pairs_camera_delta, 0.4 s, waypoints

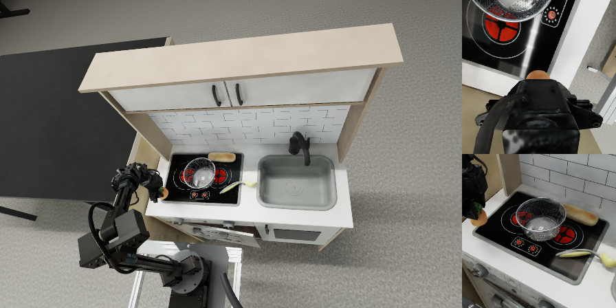R -231 116 782, 18 45 87, 23 85 -48, 32. Camera 766, -19 -46 -87

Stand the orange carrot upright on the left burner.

position x=+21 y=-43 z=+27 rotation rx=+1.2 ry=+4.5 rz=+7.7 grip=-12
